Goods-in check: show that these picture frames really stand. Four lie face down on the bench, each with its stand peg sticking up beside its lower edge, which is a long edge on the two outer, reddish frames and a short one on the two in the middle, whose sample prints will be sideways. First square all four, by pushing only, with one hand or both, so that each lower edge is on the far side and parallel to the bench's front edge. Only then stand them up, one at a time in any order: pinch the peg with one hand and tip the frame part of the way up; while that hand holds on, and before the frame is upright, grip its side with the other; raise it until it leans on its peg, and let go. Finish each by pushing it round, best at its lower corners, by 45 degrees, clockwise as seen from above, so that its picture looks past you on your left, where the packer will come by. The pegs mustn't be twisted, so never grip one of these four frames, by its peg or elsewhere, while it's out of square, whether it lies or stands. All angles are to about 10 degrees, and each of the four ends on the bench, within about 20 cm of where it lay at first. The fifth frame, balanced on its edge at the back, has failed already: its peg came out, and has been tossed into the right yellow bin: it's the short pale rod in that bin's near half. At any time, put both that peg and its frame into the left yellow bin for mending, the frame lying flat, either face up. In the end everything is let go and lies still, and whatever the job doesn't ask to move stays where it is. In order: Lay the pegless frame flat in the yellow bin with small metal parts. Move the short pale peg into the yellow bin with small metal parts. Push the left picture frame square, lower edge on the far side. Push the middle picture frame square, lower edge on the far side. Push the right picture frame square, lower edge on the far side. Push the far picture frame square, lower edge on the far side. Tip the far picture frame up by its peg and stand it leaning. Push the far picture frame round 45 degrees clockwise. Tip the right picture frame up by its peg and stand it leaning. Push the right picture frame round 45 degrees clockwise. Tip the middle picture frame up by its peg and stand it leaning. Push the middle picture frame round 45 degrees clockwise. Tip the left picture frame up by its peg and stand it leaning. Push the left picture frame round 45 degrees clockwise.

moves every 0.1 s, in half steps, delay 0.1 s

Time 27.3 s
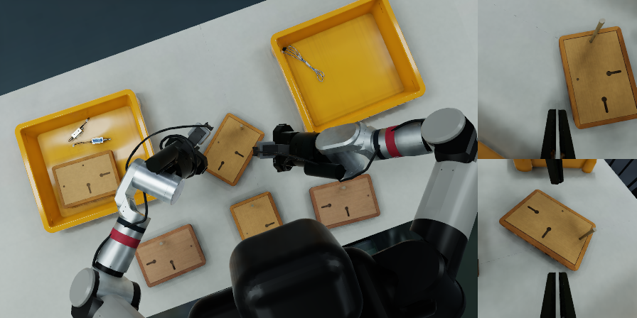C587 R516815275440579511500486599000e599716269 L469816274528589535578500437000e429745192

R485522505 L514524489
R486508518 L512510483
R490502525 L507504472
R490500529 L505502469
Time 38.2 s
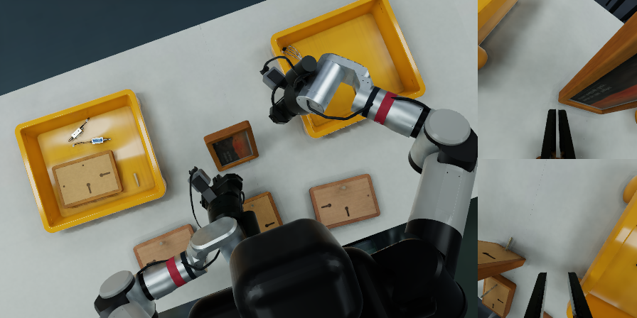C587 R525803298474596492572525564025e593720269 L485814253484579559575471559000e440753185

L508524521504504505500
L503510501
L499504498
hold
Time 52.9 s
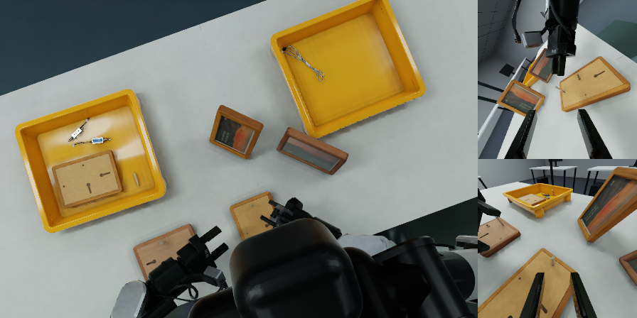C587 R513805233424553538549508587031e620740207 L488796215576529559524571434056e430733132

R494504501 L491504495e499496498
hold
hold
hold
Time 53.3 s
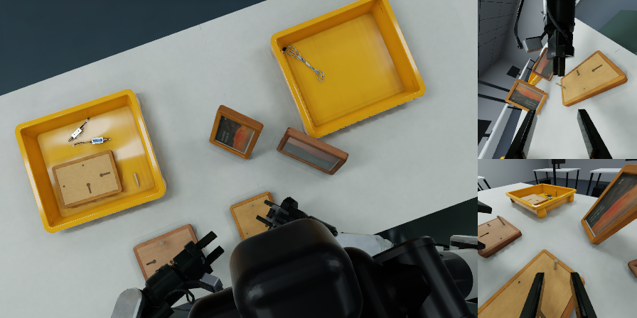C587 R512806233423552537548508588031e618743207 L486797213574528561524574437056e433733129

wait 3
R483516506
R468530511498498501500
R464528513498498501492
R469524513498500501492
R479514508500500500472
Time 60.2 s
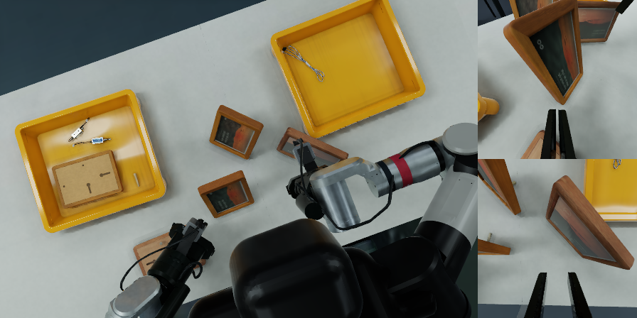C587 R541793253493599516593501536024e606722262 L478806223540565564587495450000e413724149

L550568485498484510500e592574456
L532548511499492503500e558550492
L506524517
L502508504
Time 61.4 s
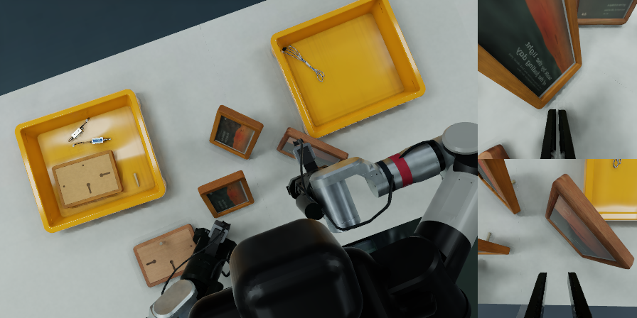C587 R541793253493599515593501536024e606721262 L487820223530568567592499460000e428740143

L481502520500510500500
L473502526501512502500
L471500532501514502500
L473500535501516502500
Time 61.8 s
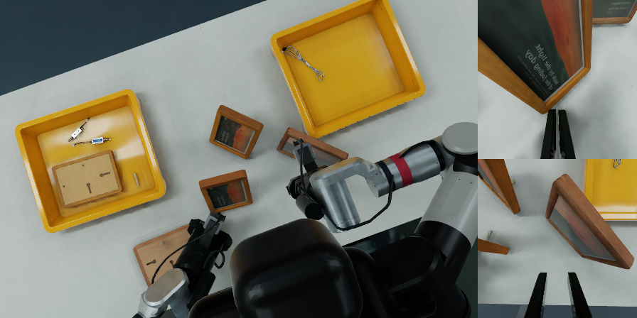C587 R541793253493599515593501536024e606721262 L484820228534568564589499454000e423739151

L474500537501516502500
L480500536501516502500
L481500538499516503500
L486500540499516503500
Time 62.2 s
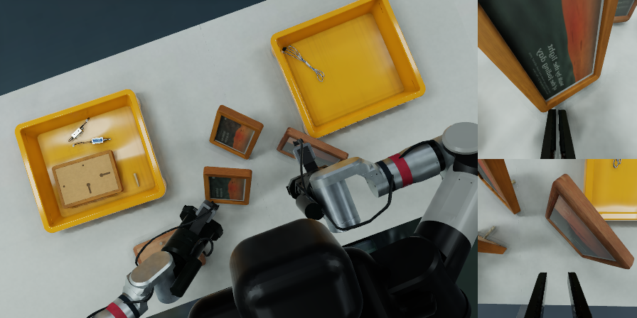C587 R541793253493599515593501536024e606721262 L480820235541569560583499444000e416736162

L488498544501516502500
L492500535500514500500
L493500526501510502500
R490500494512482507531 L491494500
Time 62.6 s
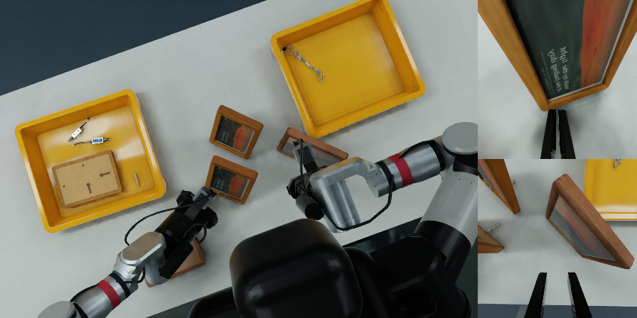C587 R541793253493599515593501536024e606721262 L478820243547569555577499436000e413732173

R481500489525464515531 L486490480
R475502476532448520517 L484472468
R473502476537440522500 L483454466
R475502472537440522500 L475444463502498499500
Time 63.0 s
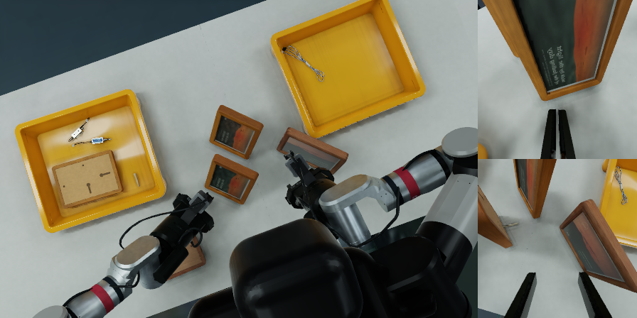C587 R535792252474591531578501562054e610722259 L476816239548569555576500435000e410728170

R476502474538440524500 L468440458503496496500
R475504472539440521500 L455446448505494496532
R474506470539440521500 L446454444506494495532
R464508466540438523500 L440464436505492493522
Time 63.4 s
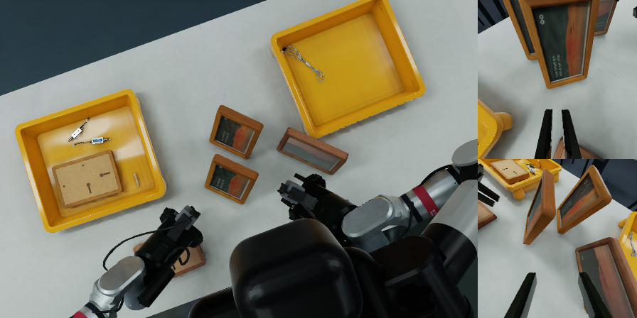C587 R527792246438570536538487591054e617722253 L467802229548564559578500437027e408717154

R458512465541440520500 L439466434505492493500
R440514454540440523500e493532481 L436480431505490493500
R426516445538438524500e479546484 L434492432508490494500
R411522436535446521500 L431508431508488494500
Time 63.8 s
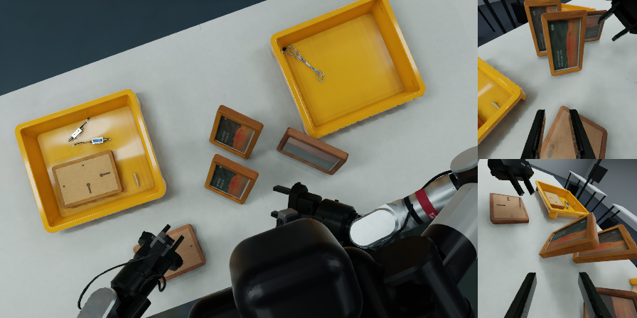C587 R517794237416550522503464593054e616726251 L457797217549559565580499440031e414712135

R397524430532454520500 L433518435507488492500e538500455
R388522421527460518500 L442530444505490493500e525514479
R388526421525466515500 L451536455504492494500
R406520434519472511500 L478534486503494496500
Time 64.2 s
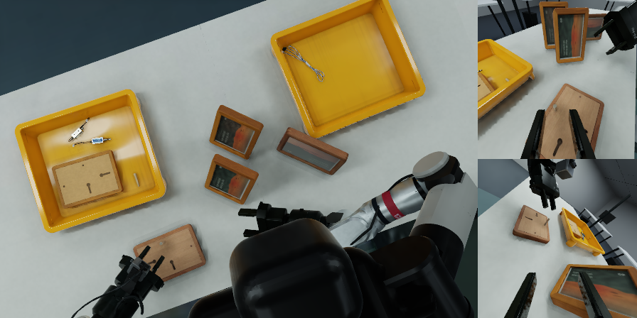C587 R495799222407536502480443580054e602739249 L444802205548552571584497445031e422713126

R426516447513478509500 L498530514
R461508474509488505500 L507516514
R489500492 L502506504
hold
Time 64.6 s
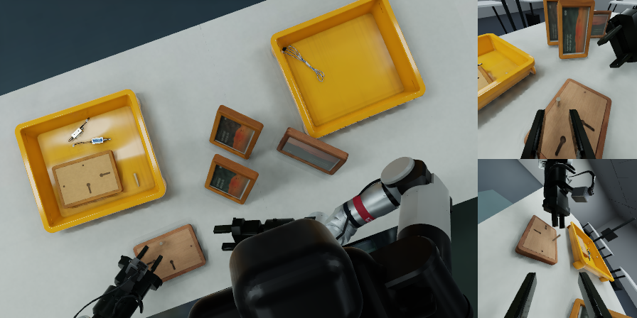C587 R483802214405531493473436572054e590746247 L443806205547551572585497447031e424719127

hold
hold
L511512513503500501500
L519526526
L522528532503500501492
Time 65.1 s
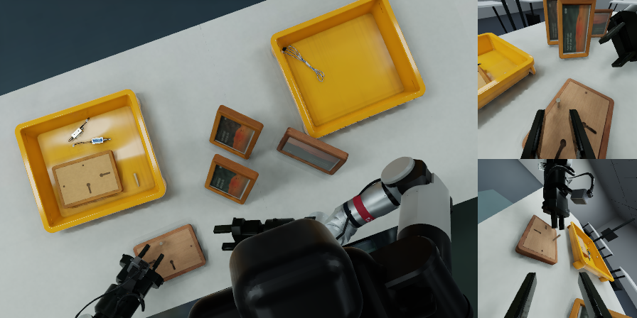C587 R483802214405531493473436572054e590746247 L444808207547551572585498447031e425721127

L517524530502500499492
L511514517500500500472
L503504507500500500476
L501500502500502500490
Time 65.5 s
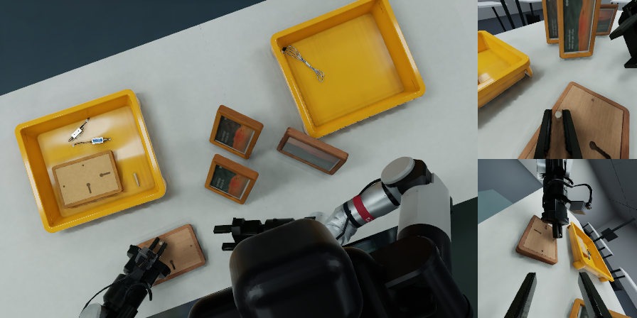C587 R483802214405531493473436572054e590746247 L447812211546550573585498447009e425726130

L501500502500500500494
L498492505486500494494
L498484510472502487494
L501486520459506484494
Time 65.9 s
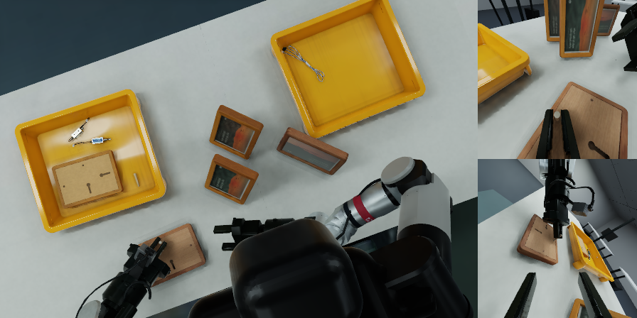C587 R483802214405531493473436572054e590746247 L447812212548554569585490448007e421723134

L505492524450506480494
L508496530450506480494
L510502531451506481494
L516506532451506481494
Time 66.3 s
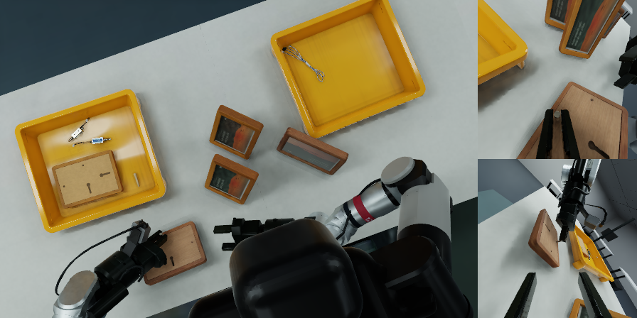C587 R483802214405531493473436572054e590746247 L449811216559567545580458456007e406714153

L519506535451506481494
L518506533460506486494
L518506529471504490494
L510504515486502494494
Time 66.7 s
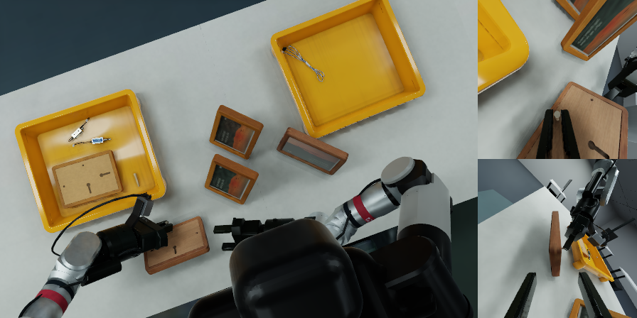C587 R483802214405531493473436572054e590746247 L453813222569570520572436473007e403715172

L503500505
hold
hold
hold
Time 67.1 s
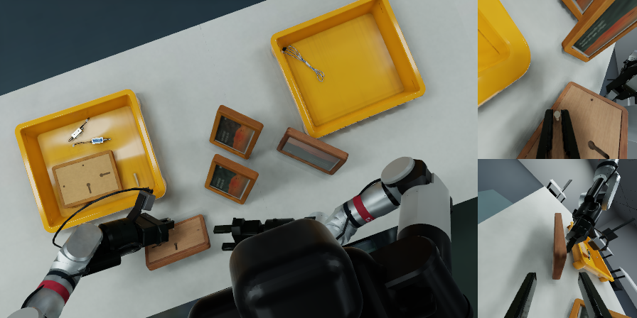C587 R483802214405531493473436572054e589746247 L453813223570569517571434475007e404716175

R481506502496498500500
R463510507491496500500
R450510507496498500493
R446514499502500499493
R464510495500500500460
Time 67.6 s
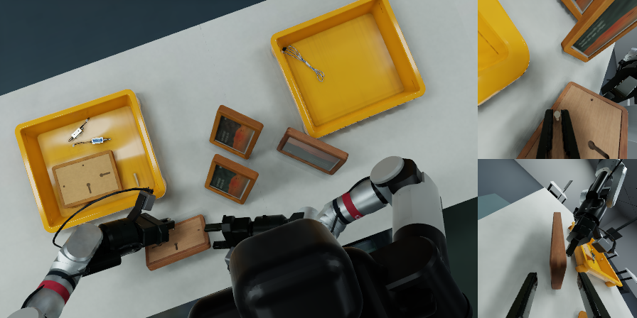C587 R474804214406532490471439574049e584748247 L454813223571569517571434475007e404716175

R484504499500500500460
R495502503500500500466
R496500502500500500480
R496500502500500500480
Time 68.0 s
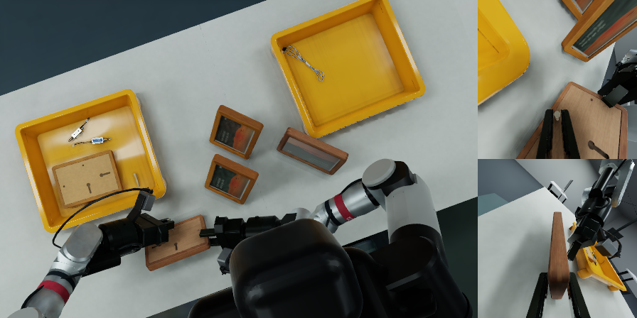C587 R473805213406532490471439574021e581749246 L453813223570569517571434475007e404716175

R498500501500500500480
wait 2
L501500502500500500519
L501498502500500500519
L487484504500500500513
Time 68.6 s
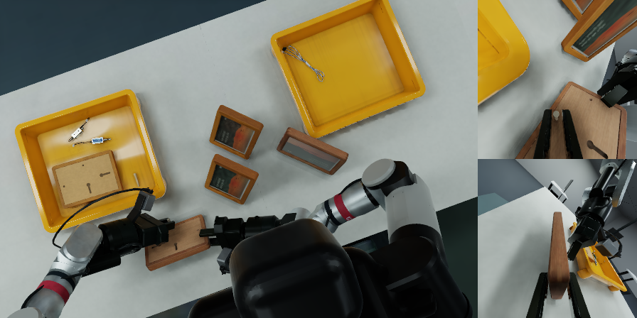C587 R473805214406532489471439574021e581749246 L454813223571569516571434475017e404715175

L469468509
R506486499484500494490 L435464498502500504476
R512476497468502489490 L416466483501500502476
R518478500455502484490 L399480462499498503489
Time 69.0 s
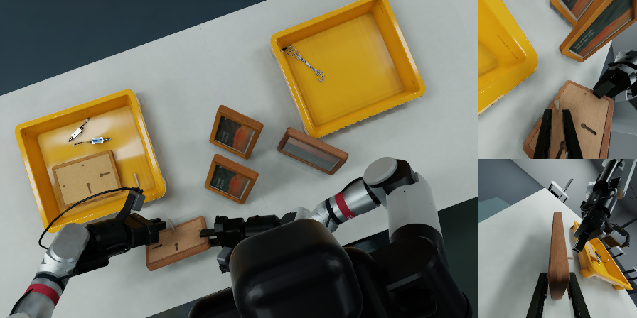C587 R473804213407534487469447579021e582747248 L446807223571568516570433473006e402711174

R523484498446502480490 L398488454
R524492504445502478490 L398492445500500504500
R523498502443500479490 L401492442504502505500
R524500504443500479490 L444504425520516513500
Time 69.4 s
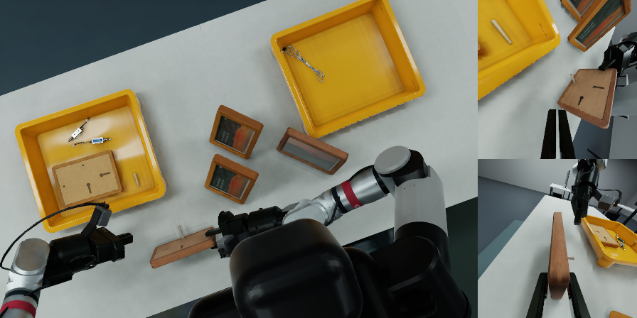C587 R478801213413540472465487593021e586744252 L426803213571568516570434471000e401707169

R526502503442502477490 L484514412532528520500
R521506506454502482490 L540518416534532519500
R515510504467500487490 L572524432536534520500
R509508500483500493540e498500501 L593524439536536518500
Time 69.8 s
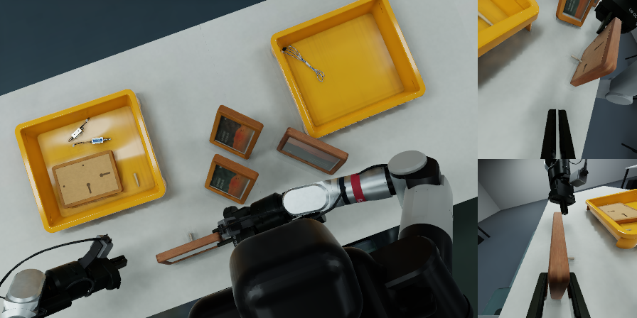C587 R482802213418539457466528590021e590744250 L427806198565573520568455442000e401702160

R502502499495500498540 L589524441536534518500
R520494510499500498534 L590522443536532518500
R540486518500500500514 L592524442536532518500
R560476527 L578530464529526515500
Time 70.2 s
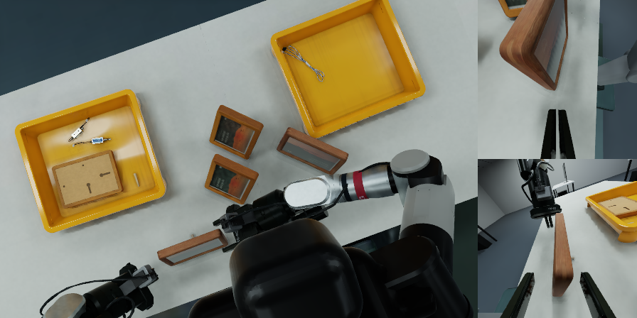C587 R485801215419538455467532589061e593743250 L446812186560576525553486417000e403701152

R571468528 L559536485520520510500
R570466520 L529532510512510506500
R563466505 L510526520
R537482498 L495516518
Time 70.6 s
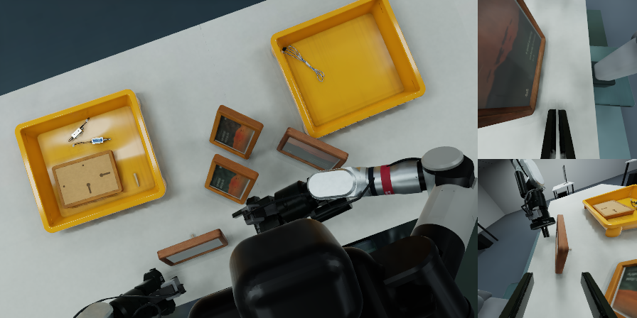C587 R498794219419538456467532589062e604736251 L457818185558576528544499410000e406708147

R513496498e508488507 L497506504
Re499494507 L496502497
R504502500 L496502497
R504504498 L496504497
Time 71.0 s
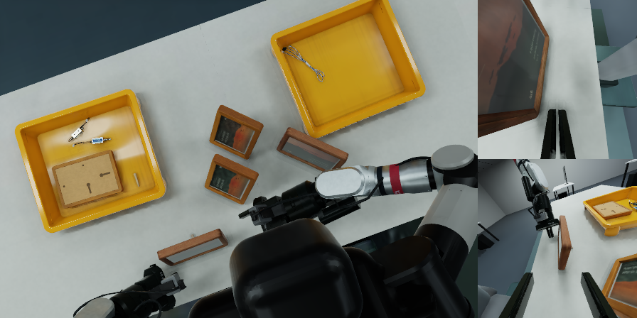C587 R501792219419538456467532589062e608733252 L457819186558576528544500410000e406710148

R502504499 L496504497
hold
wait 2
L494504512
L491508522
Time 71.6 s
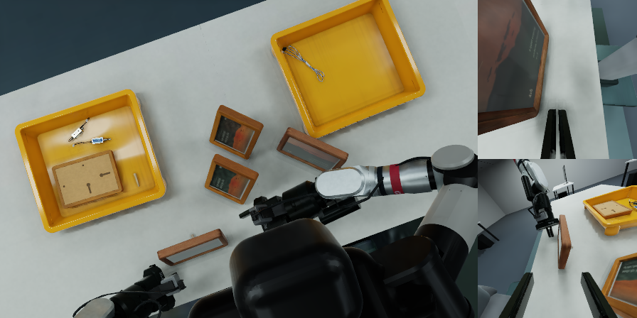C587 R501793219419538456467533589062e608733252 L456819186558577528544500410000e406710149

L487504533500504500500
L485500534500506500500
L481498543501510502500
L480500545501512502500
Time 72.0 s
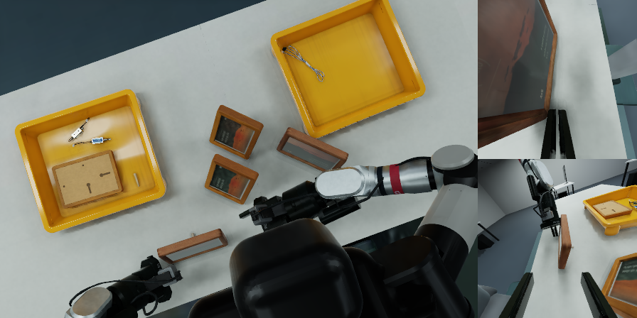C587 R501793219419538456467533589062e608733252 L454820192559577526541499409000e405711153

L481500552503512501500
L485500552503512501500
L490498554500512500500
L492498553500512500500
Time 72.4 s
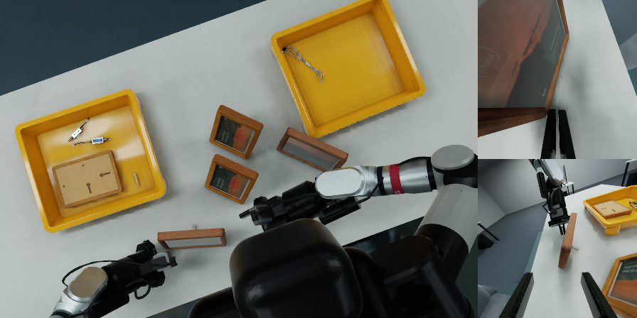C587 R501793219419538456467533589062e608733252 L450820202560577521533499406000e404713161

L497498553503514501500
L501500553502512499500
L506498553502512499500
L507498552501512502500
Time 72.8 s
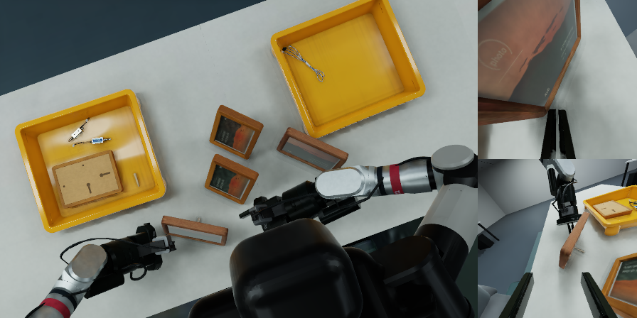C587 R501793219419538456467533589062e608733252 L450820212562577515524499403000e404715169

L507498541500510500500
L507498532502508499500
R520490510500500500469 L495488498
R542480522500500500469 L485476469
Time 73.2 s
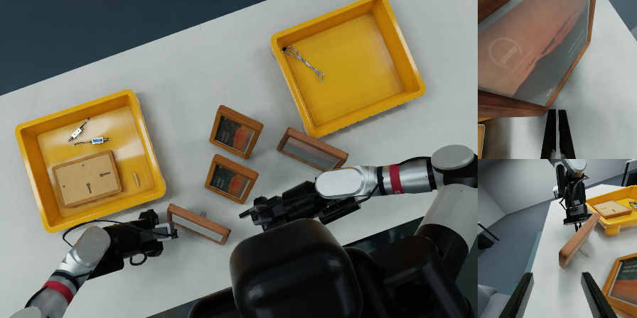C587 R502792219419538455466533588056e609732252 L451820218563577511518500402000e404716174

R550478529502502499482 L471440458
R547478528 L465406464
R528486516 L453410476500500500532
R508496507 L450428484500500500532
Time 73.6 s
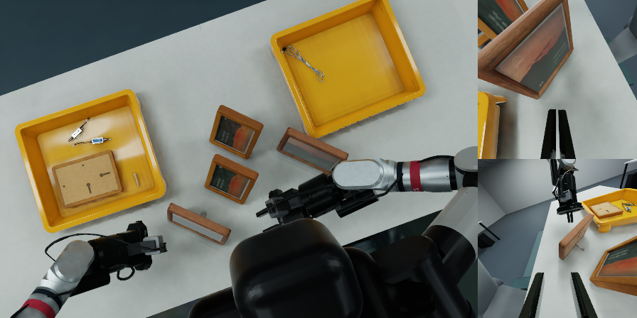C587 R511788224419538456467532589032e616726251 L445806211563577511518500402005e401704169

L469462495500500500522
L490490498
hold
hold
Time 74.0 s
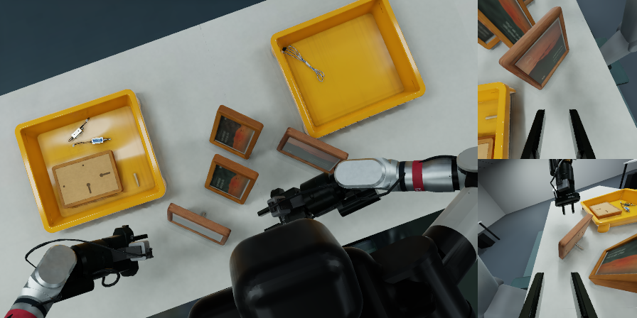C587 R511788225419538456467532589032e616726251 L440799210563577511517500402031e400696166

hold
hold
hold
hold
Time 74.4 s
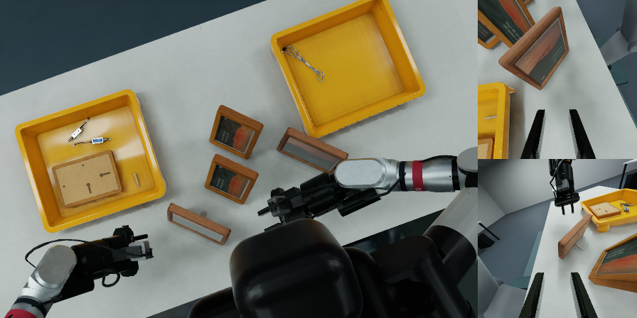C587 R511788225419538456467532589032e617726251 L440799210563577511517500402031e400697166

hold
hold
hold
hold
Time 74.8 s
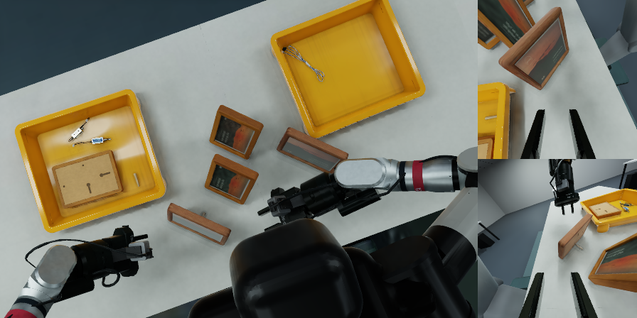C587 R511788225419538456467532589032e617726251 L440799210563577511517500402031e400697166

hold
hold
hold
hold
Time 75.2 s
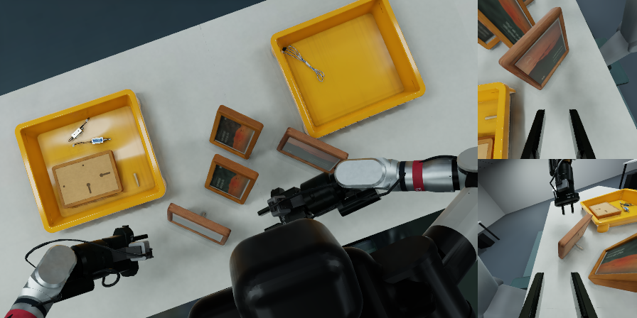C587 R511788225419538456467532589032e617726251 L440799210563577511517500402031e400697166

done
